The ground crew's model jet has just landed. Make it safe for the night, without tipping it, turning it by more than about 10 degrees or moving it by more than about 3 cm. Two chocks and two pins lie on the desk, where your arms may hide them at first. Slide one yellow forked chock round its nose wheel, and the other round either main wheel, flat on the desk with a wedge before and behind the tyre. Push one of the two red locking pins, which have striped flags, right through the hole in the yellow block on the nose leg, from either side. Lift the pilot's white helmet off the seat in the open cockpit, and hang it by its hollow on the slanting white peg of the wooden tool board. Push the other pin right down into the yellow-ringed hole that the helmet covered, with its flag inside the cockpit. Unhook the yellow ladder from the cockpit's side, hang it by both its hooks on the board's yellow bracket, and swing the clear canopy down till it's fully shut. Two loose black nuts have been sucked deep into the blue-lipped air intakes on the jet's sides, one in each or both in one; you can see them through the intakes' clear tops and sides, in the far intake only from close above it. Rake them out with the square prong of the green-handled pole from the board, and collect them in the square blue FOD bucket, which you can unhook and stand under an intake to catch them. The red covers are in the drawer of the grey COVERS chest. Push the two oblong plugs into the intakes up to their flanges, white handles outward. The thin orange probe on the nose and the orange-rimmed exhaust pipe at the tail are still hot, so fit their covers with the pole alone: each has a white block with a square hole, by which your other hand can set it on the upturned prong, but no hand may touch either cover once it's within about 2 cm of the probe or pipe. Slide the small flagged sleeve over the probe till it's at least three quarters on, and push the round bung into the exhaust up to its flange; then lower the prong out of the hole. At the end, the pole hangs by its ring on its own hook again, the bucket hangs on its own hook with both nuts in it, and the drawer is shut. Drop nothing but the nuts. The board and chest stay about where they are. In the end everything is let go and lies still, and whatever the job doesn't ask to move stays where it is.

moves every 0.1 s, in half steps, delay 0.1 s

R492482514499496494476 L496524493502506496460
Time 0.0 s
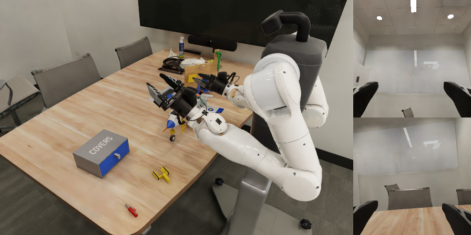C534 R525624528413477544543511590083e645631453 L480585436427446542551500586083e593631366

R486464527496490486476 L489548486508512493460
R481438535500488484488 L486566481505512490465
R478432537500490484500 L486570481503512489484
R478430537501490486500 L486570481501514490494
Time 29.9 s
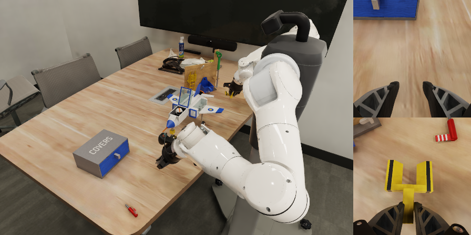C534 R585673564490588547599513496011e655571538 L482668418452576544557489581030e553599327

R500502493501488502490 L485502455
R499502491501486502490 L485502455501500502500
R493502488503478505490 L481500441503504505500
R497504483502476503490 L475502424500502504500
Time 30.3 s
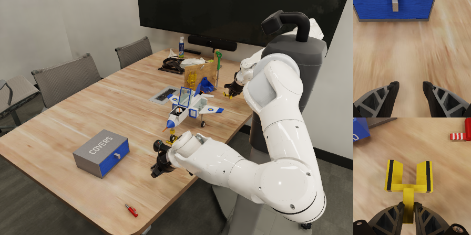C534 R583674562481587546598516510011e658570536 L478668408452574546559489580030e559593324

R501502490501486502490 L486502454
R500502488501486502490 L486502454500500504500
R494504483502478503490e502486499 L484502442503504505500
R496506479502476503490e502484499 L479506424500502504500
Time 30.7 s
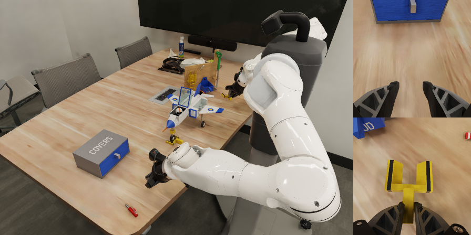C534 R582674559472586543595518524011e660569534 L475668398451572549562490578030e564590323

R501502490503486501490 L487504452
R499502487503488501490 L488506453500500504500
R491502477504480502490 L485504441502504508500e525508503
R493506469504476502490 L481508423502502508500e526510505
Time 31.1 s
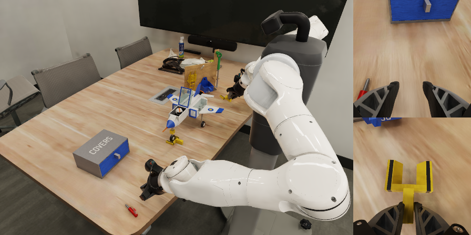C534 R580675555465584541591519537011e660567534 L472668387449570551564491576030e568589322

R499504482501486502490 L485502453
R498504473501484502490 L484510454501502509500
R491502461505476501490 L480516444502508515500
R492506456503476501490 L482522436501504513500
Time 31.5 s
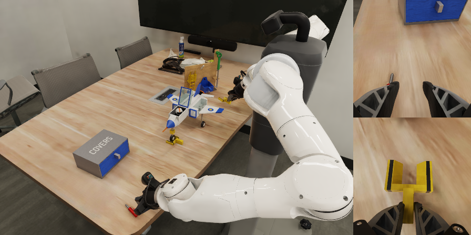C534 R579676549458583537584520551011e660566534 L468670376446564554567494574030e570590323

R487506447504476502490 L487520459502504511500e500522507
R483504438505474501490 L489522478502504511500e498526508
R483504433504476500490 L487520487502502511500
R482504436504480500490 L495514491
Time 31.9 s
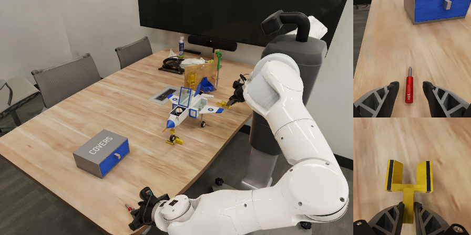C534 R575677538451581531573519566011e659568535 L465674369442558557570499572030e570593324

R478502434504482500490 L500504496
R476502430504482500490
R485502453502488499490
R485502453503490498490
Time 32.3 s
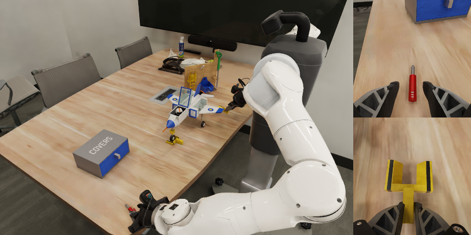C534 R571677526447580528564516575011e654571538 L464675368441558557570500572030e569594324

R478502445505488497490
R471500429503486498490
R482500455503492498490
R481502453502492499490
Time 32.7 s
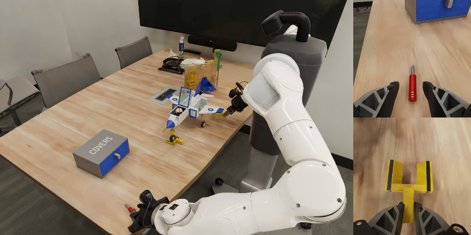C534 R567677514447581526558512581011e645580542 L465675368441558557570500572030e569594324

R474504446505490497490
R468504433504488495490
R481502460502492499490e475540497
R479502469502494499490e481538493
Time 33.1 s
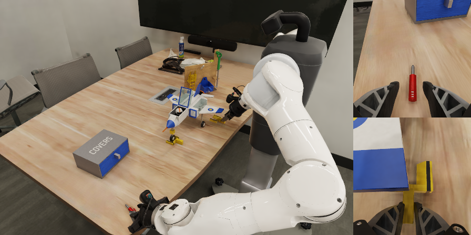C534 R562678503447581525553508585011e634589544 L465675368441558557570500572030e569594324

R480508468504496495490
R475506463502494496490
R483506475504496495490
R486502488
